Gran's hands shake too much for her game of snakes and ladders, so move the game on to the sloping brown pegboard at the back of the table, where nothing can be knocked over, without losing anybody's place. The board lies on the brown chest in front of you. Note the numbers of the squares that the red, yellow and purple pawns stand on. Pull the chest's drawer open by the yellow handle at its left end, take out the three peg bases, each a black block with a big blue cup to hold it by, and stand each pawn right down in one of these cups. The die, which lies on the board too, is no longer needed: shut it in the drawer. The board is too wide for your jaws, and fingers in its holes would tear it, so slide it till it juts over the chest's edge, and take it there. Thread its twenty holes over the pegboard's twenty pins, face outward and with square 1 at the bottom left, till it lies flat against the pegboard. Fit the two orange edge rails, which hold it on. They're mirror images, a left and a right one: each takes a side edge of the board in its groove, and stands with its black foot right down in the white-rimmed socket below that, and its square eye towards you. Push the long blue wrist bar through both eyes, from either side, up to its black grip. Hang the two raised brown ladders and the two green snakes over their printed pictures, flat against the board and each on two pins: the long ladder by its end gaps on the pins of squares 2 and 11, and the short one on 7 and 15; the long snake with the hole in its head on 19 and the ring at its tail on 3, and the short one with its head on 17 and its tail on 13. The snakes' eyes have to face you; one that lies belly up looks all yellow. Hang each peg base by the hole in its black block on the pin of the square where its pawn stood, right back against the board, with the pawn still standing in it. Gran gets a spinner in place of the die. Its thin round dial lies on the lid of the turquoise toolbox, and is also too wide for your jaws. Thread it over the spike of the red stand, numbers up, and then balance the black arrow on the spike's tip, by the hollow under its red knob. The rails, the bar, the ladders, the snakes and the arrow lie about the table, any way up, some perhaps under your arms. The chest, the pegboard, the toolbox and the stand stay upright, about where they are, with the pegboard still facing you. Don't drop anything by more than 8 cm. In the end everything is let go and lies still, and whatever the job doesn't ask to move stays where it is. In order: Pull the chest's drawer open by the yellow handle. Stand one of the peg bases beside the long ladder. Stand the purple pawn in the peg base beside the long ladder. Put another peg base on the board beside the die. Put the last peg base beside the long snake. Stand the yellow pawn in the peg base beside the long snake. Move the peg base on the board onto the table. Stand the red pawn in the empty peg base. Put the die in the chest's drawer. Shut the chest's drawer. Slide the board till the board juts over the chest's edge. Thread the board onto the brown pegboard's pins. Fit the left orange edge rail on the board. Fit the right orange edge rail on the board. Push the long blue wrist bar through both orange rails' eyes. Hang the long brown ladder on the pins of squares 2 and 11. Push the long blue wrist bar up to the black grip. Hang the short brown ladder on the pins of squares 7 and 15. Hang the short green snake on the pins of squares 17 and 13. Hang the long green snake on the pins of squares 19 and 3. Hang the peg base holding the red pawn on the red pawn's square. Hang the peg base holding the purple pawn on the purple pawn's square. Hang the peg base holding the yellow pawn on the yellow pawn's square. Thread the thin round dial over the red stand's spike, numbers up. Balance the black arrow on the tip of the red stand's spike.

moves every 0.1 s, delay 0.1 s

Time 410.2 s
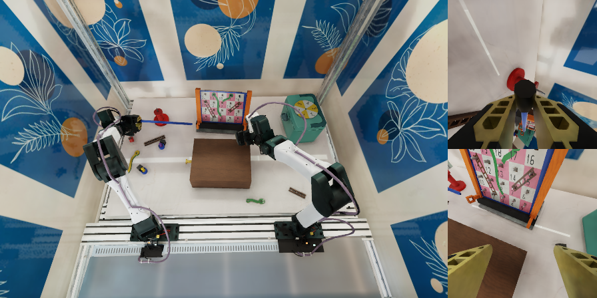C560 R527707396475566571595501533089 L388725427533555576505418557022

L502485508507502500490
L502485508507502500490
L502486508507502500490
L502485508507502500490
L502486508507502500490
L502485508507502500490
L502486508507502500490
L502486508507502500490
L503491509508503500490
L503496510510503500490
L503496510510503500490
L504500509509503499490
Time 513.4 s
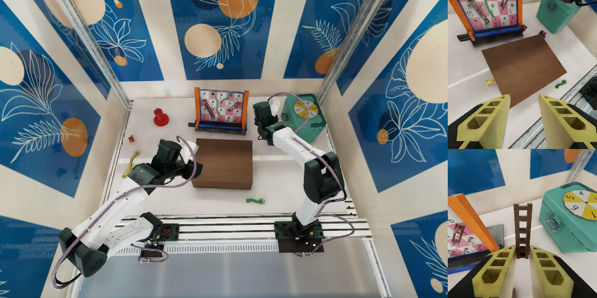C560 R549699413521555581594510469017 L472693349549572550583479449041

R469467519520510519490
R464469517521509521490
R462469516521510523490
R466469515520509521490
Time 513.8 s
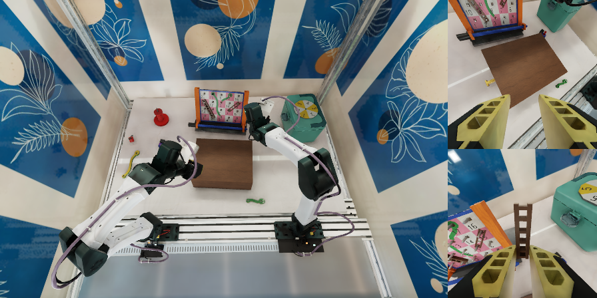C560 R538699416518550585590526466017 L472694349549572549583479448041

R461472514519509522490
R460475512519509523490
R461475511518508523490
R459481509517507523490
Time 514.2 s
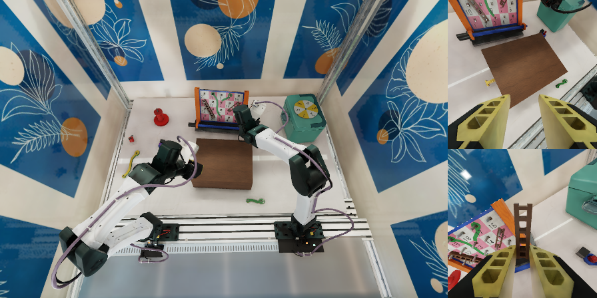C560 R527700417514545588584541466017 L472694349549572549583479448041

R459484507516507523490
R457487507515507524490
R468483507513507519490
R474488507511506516490
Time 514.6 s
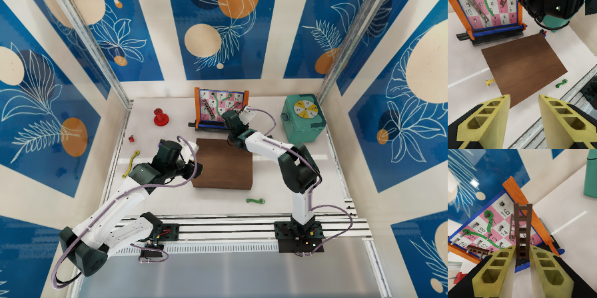C560 R514705417509542590577555467017 L472694349549572549583479448041

R480492507510506513490
R480496507509506512490
R480498505508505510490
R484491511508504509490
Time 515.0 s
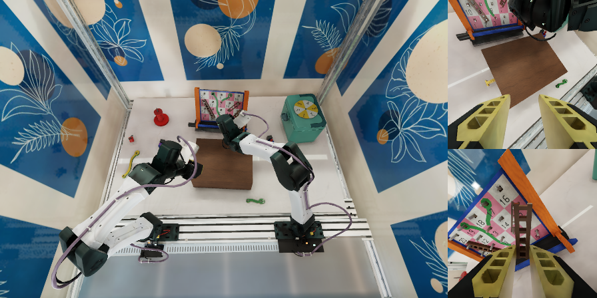C560 R509711417509542590573559466017 L472694349549572549583479448041

R490483516509504509490
R493478520510505509490
R494477517510504508490
R494479516509504508490
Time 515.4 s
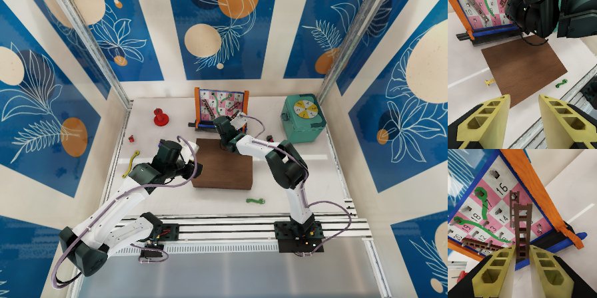C560 R506713418508542591572560466017 L472694349549572549583479448041

R497481516508504507490
R497482518508504507490
R498482519508504507490
R497482519508503507490
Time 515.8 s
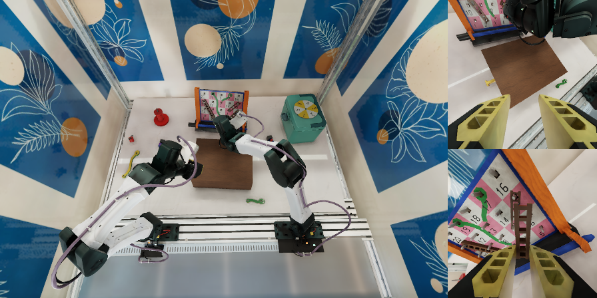C560 R506714420508541591571561466017 L472694349549572549583479448041

R496481515507503507490
R495480513507502506490
R494480511507502506490
R494481510507502506490
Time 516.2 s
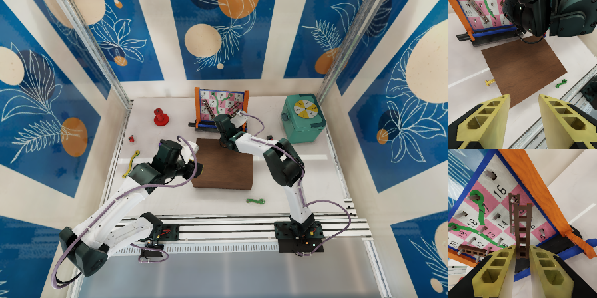C560 R507714422509540591571562465017 L472694349549572549583479448041

R495481510507502506490
R495481510507502506490
R494481509507502506490
R494481509507502506490
R495481510507502506490
R495481510507502506490
R495481510507502506490
R495481509507502506490
R495481509507502506490
R496483508506502505490
R497486507505502505490
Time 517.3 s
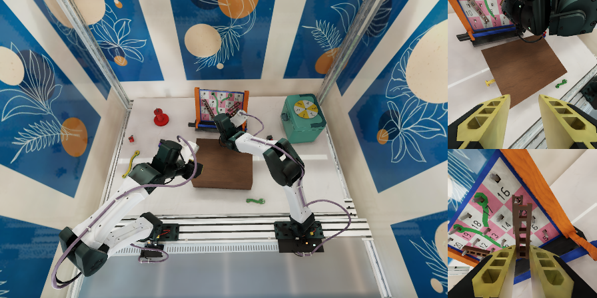C560 R506713423509539592570563467017 L472694349549572549583479448041

R497486507505502504490
R497487506505502504490
R497487506505502504490
R497487506504502504490
R497487506504502504490
R497488506504502504490
R498489505504502504490
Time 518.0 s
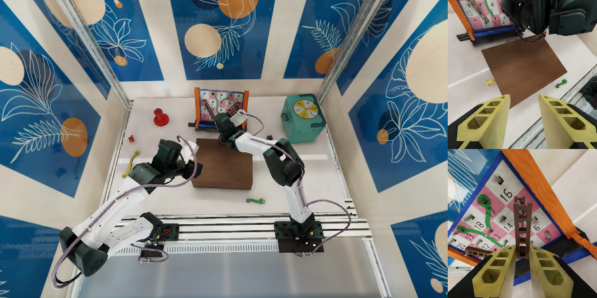C560 R506712423508538592569564467017 L472694349549572549583479448041

R498490505504502504490
R498490505504502504490
R498490505504502504490
R498490505504502504490
R498490505504502503490
R498490505503501503490
R499491504503501503490
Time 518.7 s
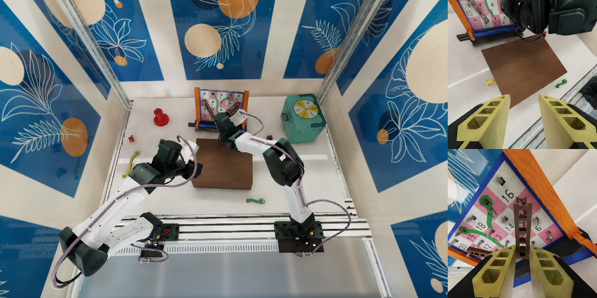C560 R506712424508538592569565468017 L472694349549572549583479448041

R500493503502501502490
R500494502502501502490
R501494502502501502490
R501494502502501502490
R501494502
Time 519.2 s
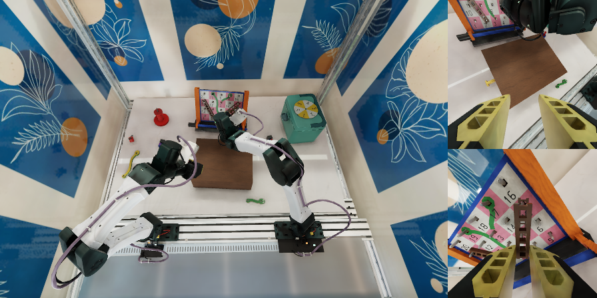C560 R505711424508537593568566468017 L472694349549572549583479448041

R501495502
R501495502
R500495501
R500496501
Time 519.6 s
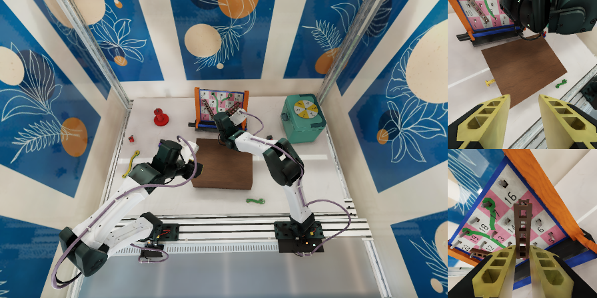C560 R505711424508536593568566468017 L472694349549572549583479448041

R500496501
R500496501
R500498505
R500499507502502501490
R500500509
R501502509
R502502509
R502501509
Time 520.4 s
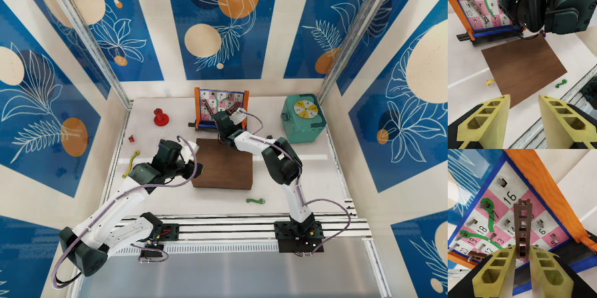C560 R505712426508536593567567468017 L472694349549572549583479448041

R501500509
R500499506
R499498503
R498498502
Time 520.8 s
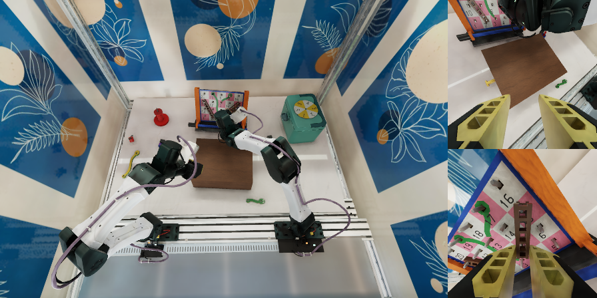C560 R506712428510535593566567468017 L472694349549572549583479448041

R498498501
R498498502
R498499501
R498499501
R498499501
R499499501
R499499501
R499499501
R498499501
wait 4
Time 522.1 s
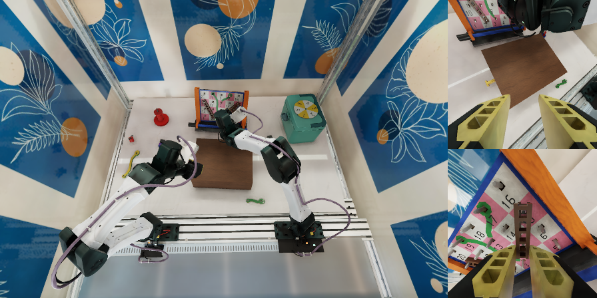C560 R506712429509535593566568468017 L472694349549572549583479448041

R499501501
R499503502
R500503504
R500503504
R501501504
R501500504
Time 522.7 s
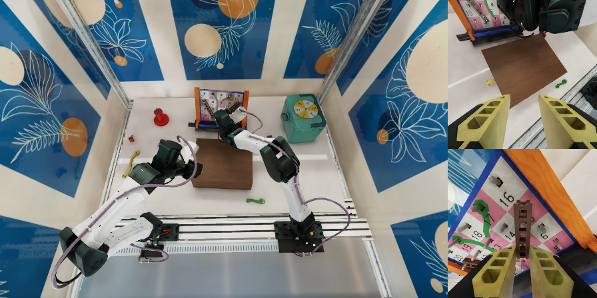C560 R506713430510535593566568468017 L472694349549572549583479448041

R500500505
R500501505
R500502503
R500502502
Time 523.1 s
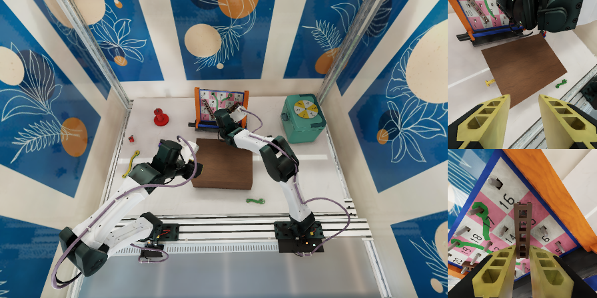C560 R506713431510534593566568468017 L472694349549572549583479448041

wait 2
R499501503
R500502505
R500502507
R501503507
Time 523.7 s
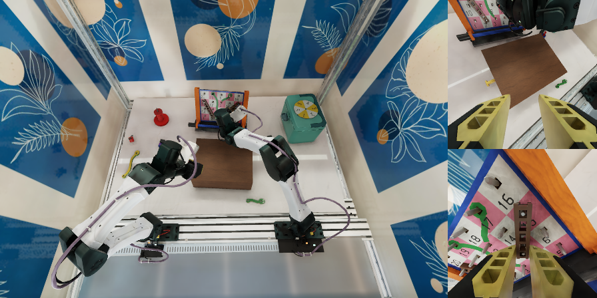C560 R506713432510534593565568468017 L472694349549572549583479448041

R500503507
R500503506
R499502504
R499502502
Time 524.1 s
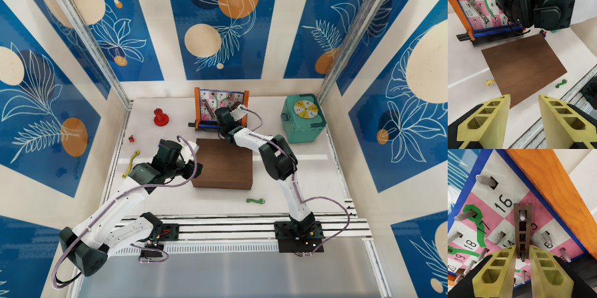C560 R506714434510534593565569468017 L472694349549572549583479448041

hold
hold
hold
hold
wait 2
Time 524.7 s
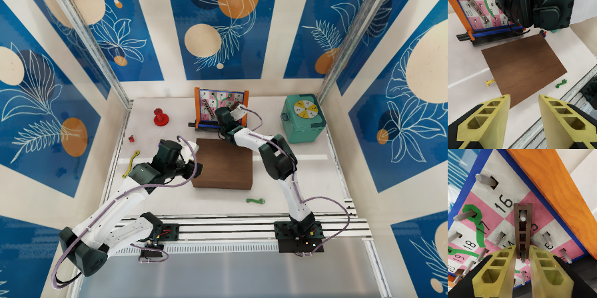C560 R506714434510534593566568468017 L472694349549572549583479448041

hold
hold
R500501500500500500528
R500501500500500500528
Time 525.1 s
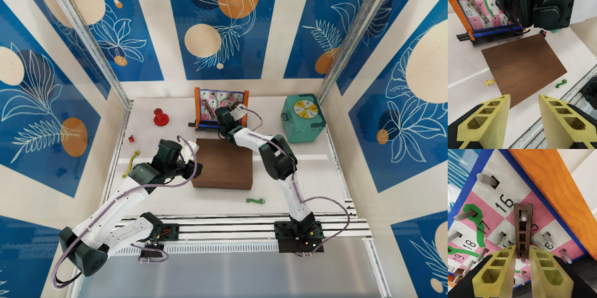C560 R506714435510534593566568468019 L472694349549572549583479448041

R500501500500500500521
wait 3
R501500498
R501499497
R501499496
R501498494
R501498494
R501499495
R501499495
R501498495
R501498495
R501498495
R501499495
R501499494
R501499495
R501499495
R501498495
R501499495
R501499495
R501496493
R501494492
R501492490501500501500
R501490489
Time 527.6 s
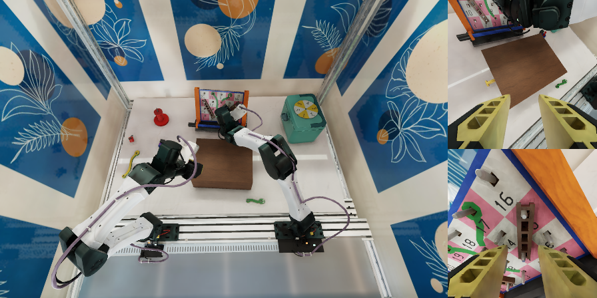C560 R506714435509535593566568468043 L472694349549572549583479448041

R502488486
R503485484
R503481483
R501475483502501502500
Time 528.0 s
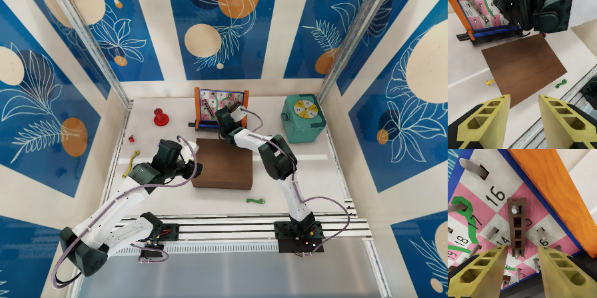C560 R507717433509536593567567468043 L472694349549572549583479448041

R500472483503501502500
R500474485503501502500
R501478487503501502500
R502480489502502502500
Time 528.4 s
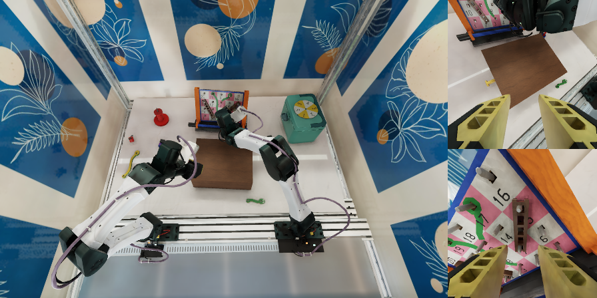C560 R506715432508535593567567469043 L472694349549572549583479448041

R503480490502502502500
R502479490503502502500
R502479490503502502500
R502479490503502502500
R502479490503502502500
R502479490503502502500
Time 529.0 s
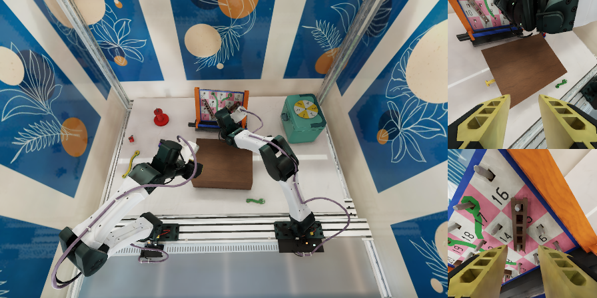C560 R506715431508536593568567468043 L472694349549572549583479448041

R502479492503502502500
R503484495502502502500
R503493498
R504501499
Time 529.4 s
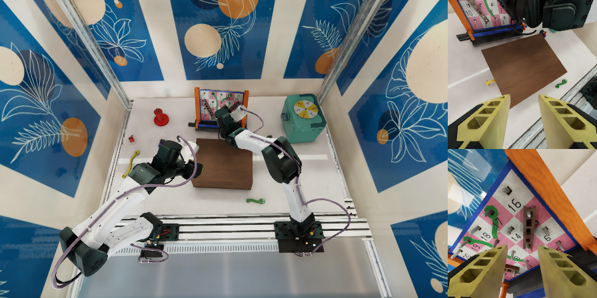C560 R506709429508533594566569470043 L472694349549572549583479448041

R503504499
R503504499
R503504499
R503504499
R503504499
R503504499
R503504499
R503504499
R503504499
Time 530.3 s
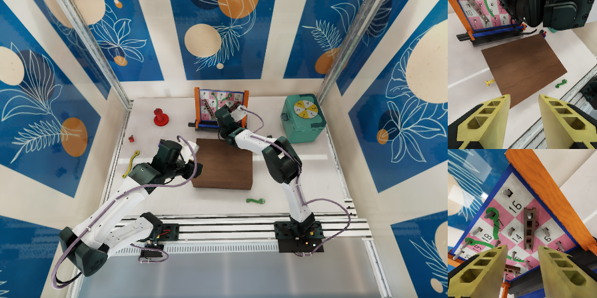C560 R506709429508533594566569470043 L472694349549572549583479448041

R510492496498500498500 L510493498501505502500
R517479493498499497500 L520486497503510503500
R523466491498498496500 L527479496504514505500
R527460491498495495500 L529479495505516506500
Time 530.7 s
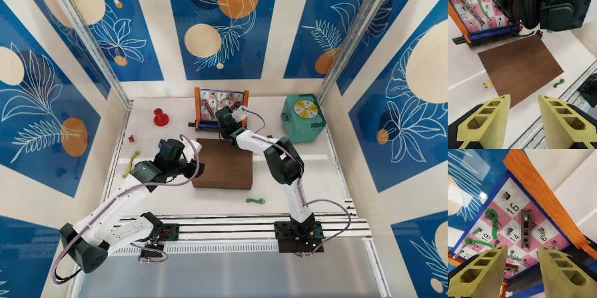C560 R508707427509534594566568469043 L476691349551572547580480444041

R533465494496494493500 L528483495505516508500
R536476495494492490500 L527487494504516509500
R523492497493492491500 L516494496503511508500
R521498494492490490500 L517496496503510508500
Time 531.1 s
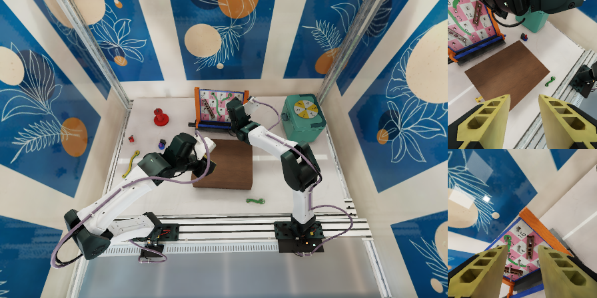C560 R519691425509532594567568470043 L487684348556572541570485430041

R523498492491488489500 L520497495503511509500
R530494489490487488500 L529494495504514510500
R524492494493490491500 L519496497503510508500
R523492491494488491500 L518500496503510509500
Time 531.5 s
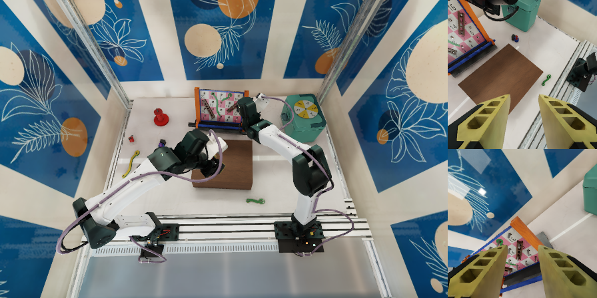C560 R528688423507538592574561470043 L496681346557574535561491421041

R523498487492486490500 L520502494503511511500
R530501484490484489500 L530502493503514512500
R534497482491483489500 L533505492503515512500
R533496478492482489500 L531509491503515513500
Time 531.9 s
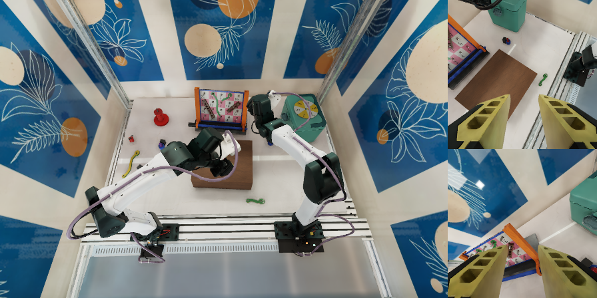C560 R537685419503542591579555472043 L504680344556577531552496415041

R528500475492480489500 L530511490503515513500
R523505473491478489500 L531516489503515514504
R520508471492476490500 L531520488503515514500
R517509470492476491500 L530523488502514514500
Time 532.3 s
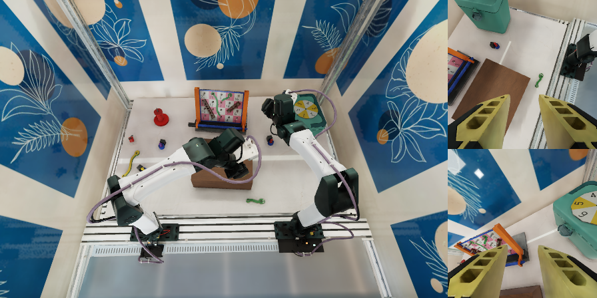C560 R551681412498546589586547478043 L517681341554581524538502408042

R513510469493476492500 L528527487502513515500
R509508470495475493500 L526530487502513515500
R506509469496475494500 L526532486502513515500
R500509477497479495500 L515526490501510513500
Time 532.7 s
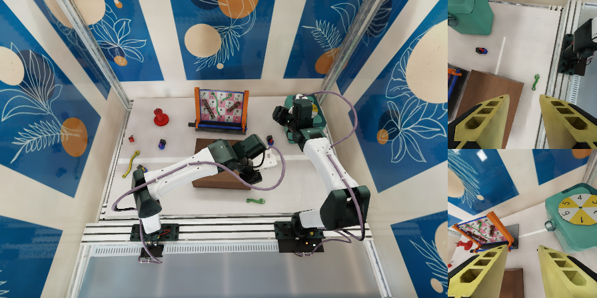C560 R561682402487553584592539490043 L531688336547587516522506403044

R497507478498480496500 L513529491501509513500
R496507478498480497500 L512534490501508514500
R500507475499480498500 L517540488501510515500
R498505480500482499500 L511536489500508513500
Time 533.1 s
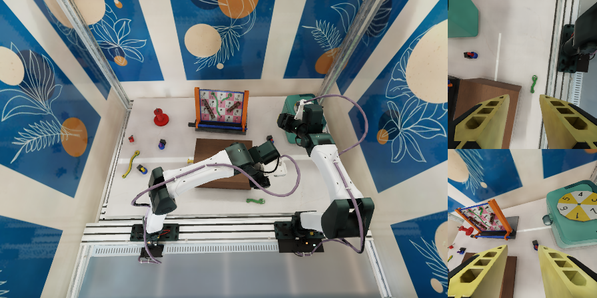C560 R564683395478555580594535502043 L539696333541590513512508401044

R493503487500485499500 L507539490500507514500
R490503494500488500500 L504540492500506514500
R491503497500491500500 L508544492500507514500
R493502498500493500500 L504540492499506513500
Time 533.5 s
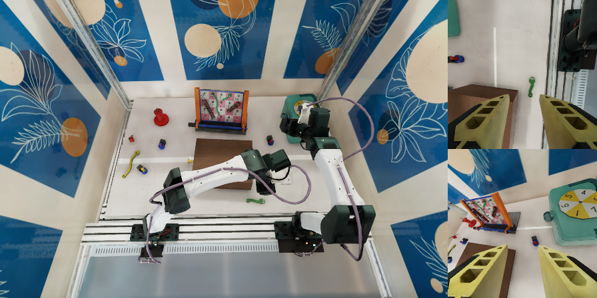C560 R565684391472555578594534509043 L544706331533594509505508400044

R494502499500494501500 L499543492499505514500
R494501499500494501500 L497542494499505514500
R494501499500494501500 L497542494499504514500
R494502499500494501500 L495542494499504514500
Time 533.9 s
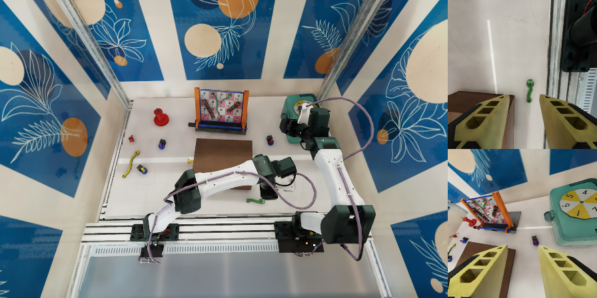C560 R565684391472555578594534510043 L547717329526596506500507400044

R494501499500494501500 L491538494499503513500
R494501499500494501500 L490532495499503512500
R494501499500494501500 L490523497499502510500
R494502499500494501500 L490521497499502509500
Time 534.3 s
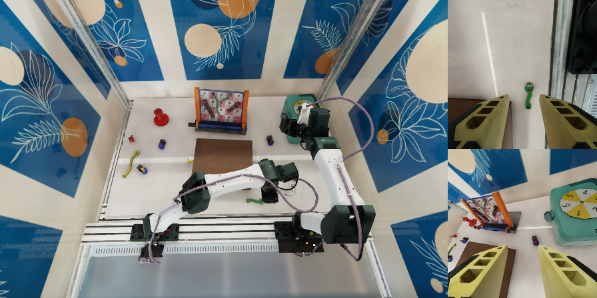C560 R564684391472555578593534510043 L548726328520598505498505400044

R495501499500494501500 L489521496499502509500
R496502499500495500500 L488522496499502510500
R497502500500496500500 L488523496499502510500
R497502500500496500500 L488524496499502510500
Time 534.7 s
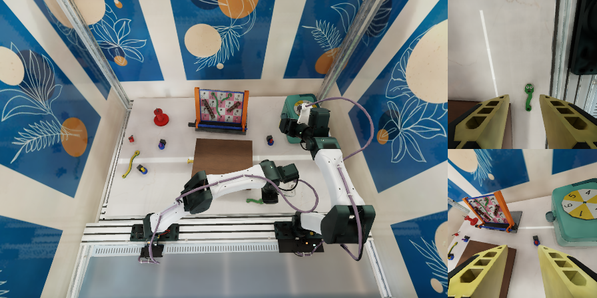C560 R564684391470555578593534512043 L548728328518598504497504400044

R497502500499496501500 L488522496499502510500
R497502500499496501500 L488521496499502509500
R497502500499497501500 L489518496500502509500
R497501501500497500500 L488516496500502508500
